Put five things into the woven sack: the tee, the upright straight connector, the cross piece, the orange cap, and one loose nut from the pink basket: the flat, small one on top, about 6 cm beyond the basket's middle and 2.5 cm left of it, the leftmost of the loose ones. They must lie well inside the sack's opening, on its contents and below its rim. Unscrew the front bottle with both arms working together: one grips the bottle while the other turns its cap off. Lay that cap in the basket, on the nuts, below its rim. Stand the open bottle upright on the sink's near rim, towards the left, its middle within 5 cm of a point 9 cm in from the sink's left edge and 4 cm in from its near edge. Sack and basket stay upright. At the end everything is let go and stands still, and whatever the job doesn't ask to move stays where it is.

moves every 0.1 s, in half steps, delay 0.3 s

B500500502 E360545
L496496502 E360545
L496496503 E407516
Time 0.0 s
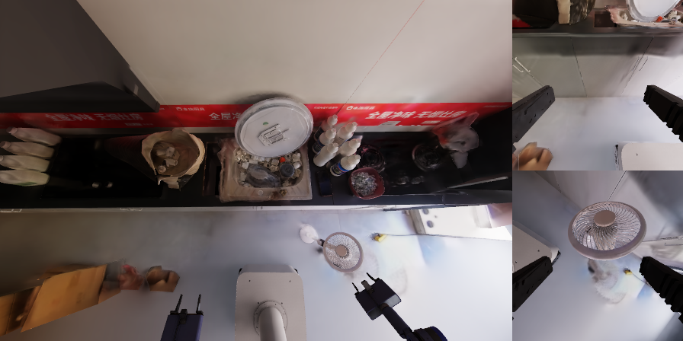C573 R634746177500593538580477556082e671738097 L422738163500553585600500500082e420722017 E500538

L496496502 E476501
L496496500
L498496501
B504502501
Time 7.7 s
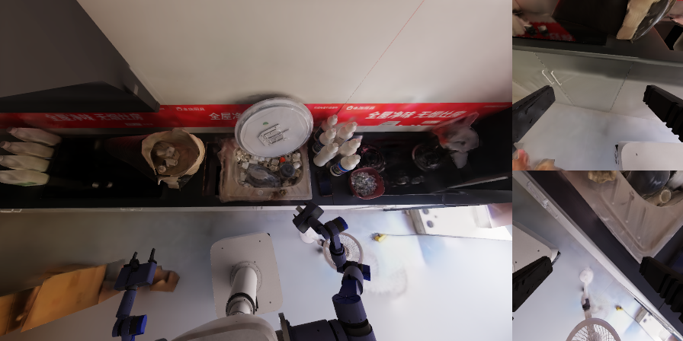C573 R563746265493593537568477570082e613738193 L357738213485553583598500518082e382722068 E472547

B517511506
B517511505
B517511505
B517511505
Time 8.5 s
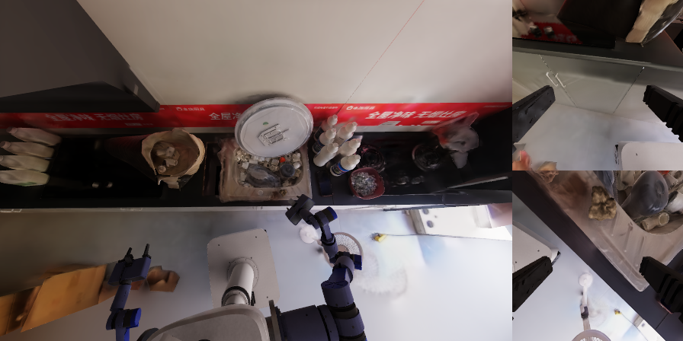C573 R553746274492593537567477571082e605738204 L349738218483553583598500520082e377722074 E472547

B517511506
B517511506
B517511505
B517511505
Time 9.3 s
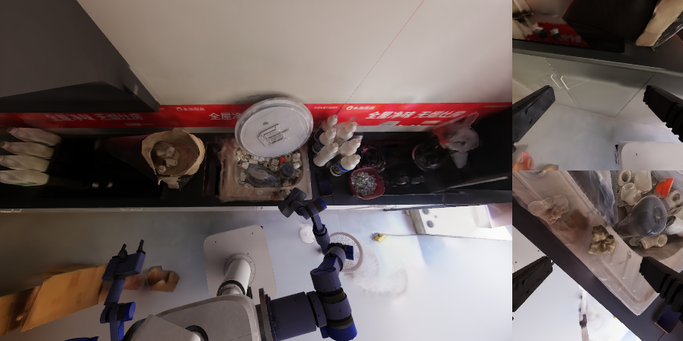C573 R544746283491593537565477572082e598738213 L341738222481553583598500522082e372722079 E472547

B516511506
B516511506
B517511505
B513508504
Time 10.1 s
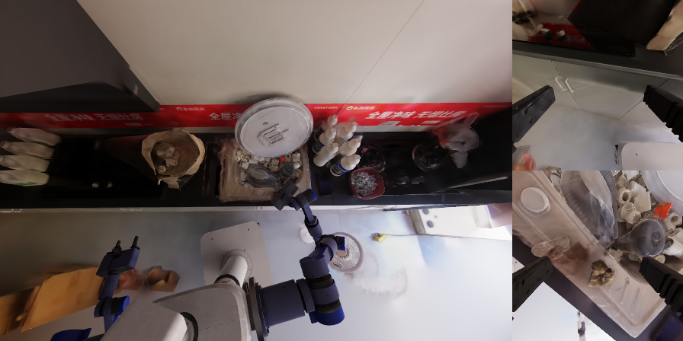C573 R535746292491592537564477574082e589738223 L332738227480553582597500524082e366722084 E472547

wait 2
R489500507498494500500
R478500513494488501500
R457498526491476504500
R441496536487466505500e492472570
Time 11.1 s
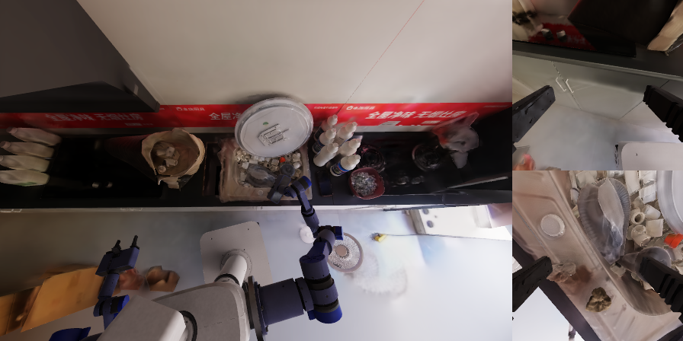C573 R524746299481595525546486588081e585734236 L332738227479553582597500524082e366722085 E472547

R412494553481452506500
R414496553483452506500e436438587
R417514550485452506500e435438575
R423528549489450505500
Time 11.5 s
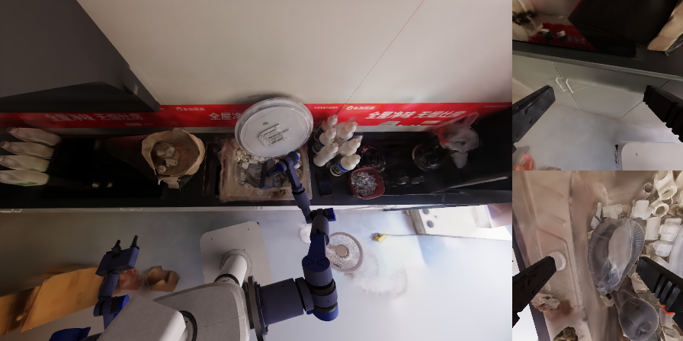C573 R505746310471596501509501600076e574725256 L332738227479553582597500524082e366722085 E472547

R433556538492458502500
R444580534496466501500
R454590525498476500500
R467598516498486499500
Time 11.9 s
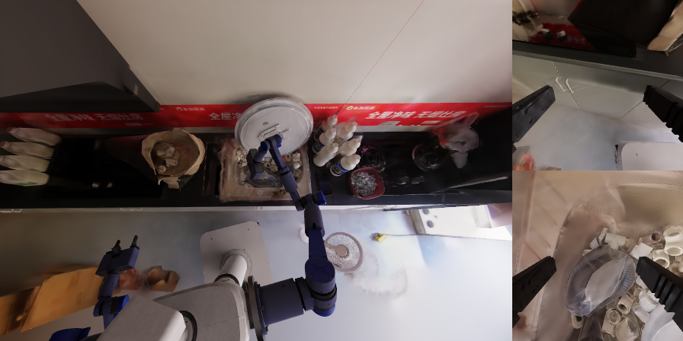C573 R488751321471594480471511595075e559714270 L332738227479553582597500524082e366722085 E472547

R477586507500492500500
R484572502
R490550500
R494528499
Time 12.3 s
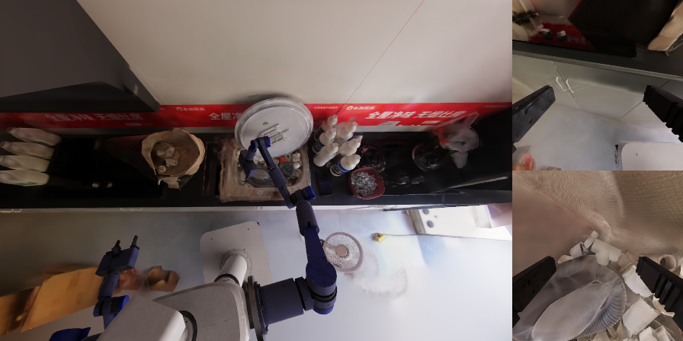C573 R480771325475593474455513589075e547711273 L332738227479553582597500525082e366722085 E472547

R498512500
hold
hold
hold
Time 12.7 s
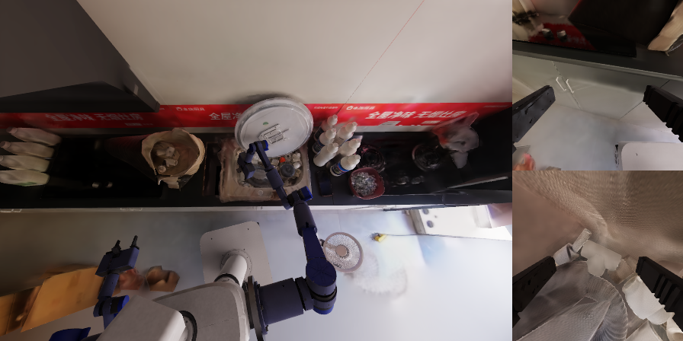C573 R478780326475593474455512588075e544711272 L332738227479553582597500525082e366722085 E472547

R498508499
R496516499
R495526497
R495536497500502500500
R493542497
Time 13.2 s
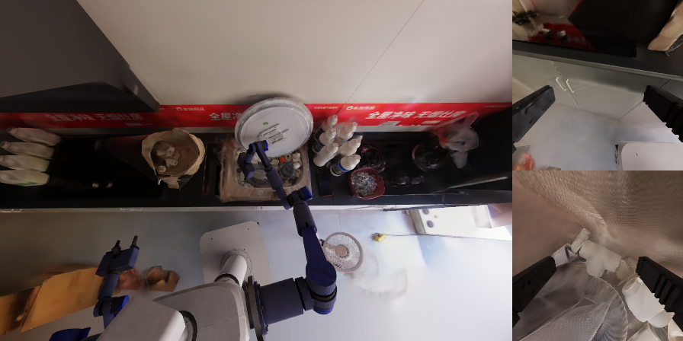C573 R477781326475593474455512588075e543712272 L332738227479553582597500525082e366722085 E472547

R493542497
R498530499
R500520498
R500512500
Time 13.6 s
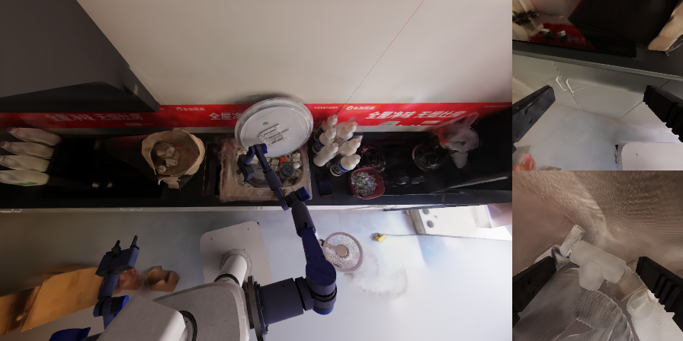C573 R476789326475593475455512589075e541712271 L332738227479553582597500525082e366722085 E472547

R500506500
R500502500500502500495
R500500500500502500495
R500500500500500500491
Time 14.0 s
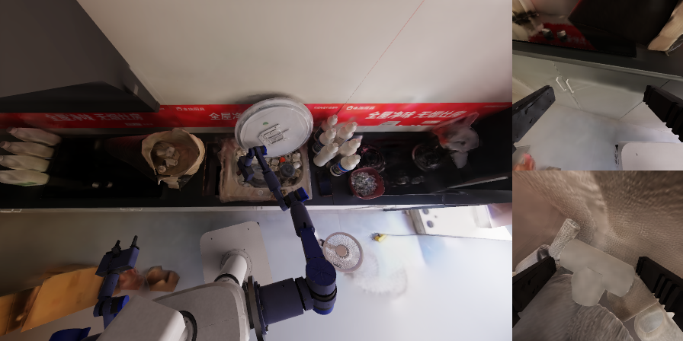C573 R476793325475593474455512589075e540713271 L332738227479553582597500525082e366722085 E472547

R500500500500500500491
R500500500500500500491
R500500500500500500491
R500500500500500500495
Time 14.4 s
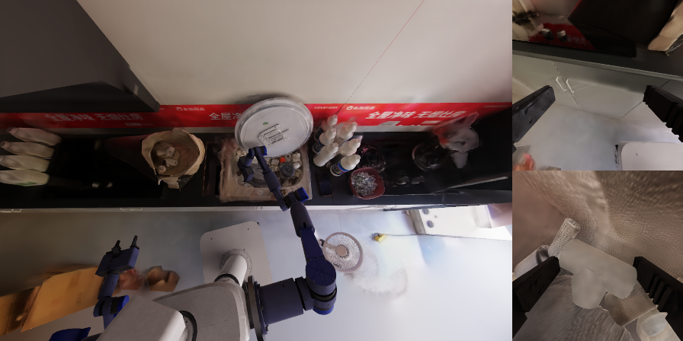C573 R476794325475593474456513589067e540713271 L332738227479553582597500525082e366722085 E472547

R500500500500500500495
R500500500500500500495
R500500500500500500506
hold
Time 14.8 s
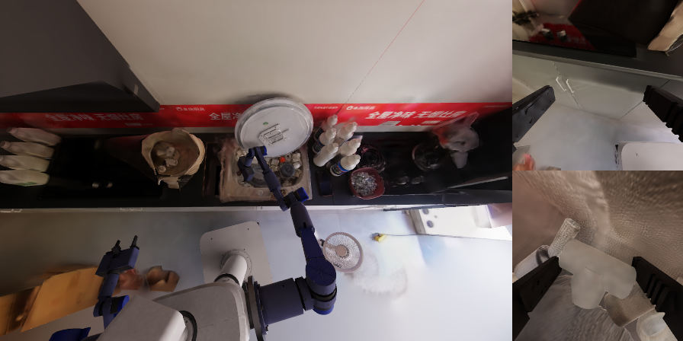C573 R476794325475593474456513589065e540713271 L332738227479553582597500525082e366722085 E472547

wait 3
R498498500
R498496500
R498484500
R496474499
R502454500
R506436501
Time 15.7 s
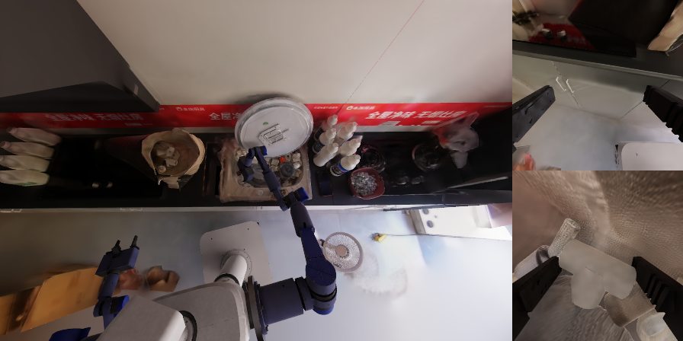C573 R476794325475593474456513589065e540713271 L332738227479553582597500525082e366722085 E472547

R508418500
R506404501502504501500
R496394499505508503500
R485390495505510503500
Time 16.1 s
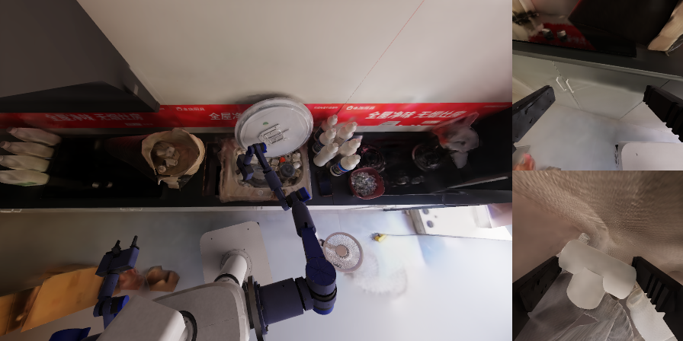C573 R475782324474593474456513589065e543712271 L332738227479553582597500525082e366722085 E472547

R474388494507512503500
R468386495507514504500
R466384494508514506500
R465384492510514506500e474484510
